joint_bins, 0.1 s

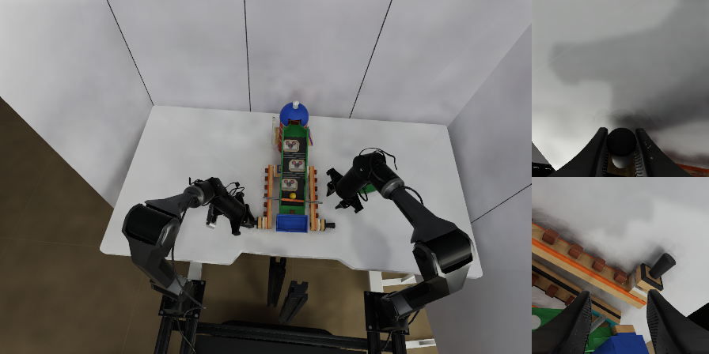R joints 25 93 -73 9 67 76, 283 -136 118, 2 20 -98, -79 -59 -14, 38. L joints -18 94 -43 -42 45 -80, 227 124 20, -7 -49 -87, 99 3 -10, 17. Camera -149 49 993, 49 3 -87, 7 -100 1

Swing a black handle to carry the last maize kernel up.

114 129 145 146 123 129 102 128 128 128 128 128 128 0
